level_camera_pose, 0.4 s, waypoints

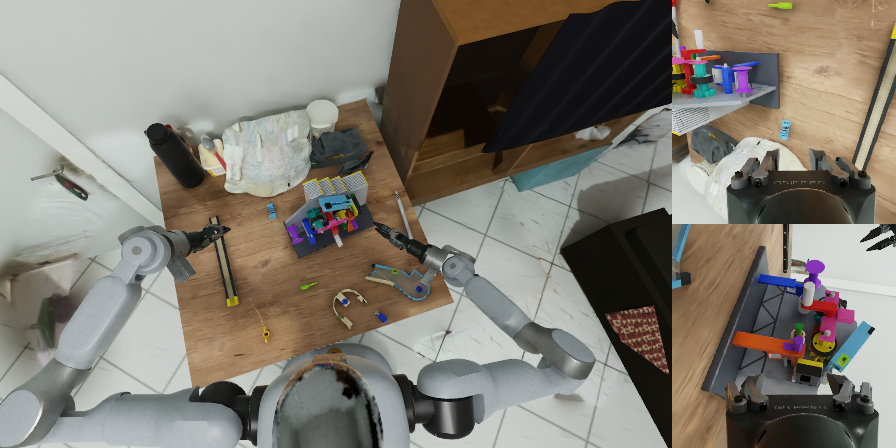R 119 1137 424, -83 11 55, -19 -98 -9, 75. L -337 1010 359, 30 84 45, -79 48 -37, 36. Camera 1264, -1 93 36, 100 1 0
R530784356417511555481402491075 L416752340530584545421548463036

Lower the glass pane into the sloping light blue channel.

R537790345418538543447421469076 L416752340530584545421548463037
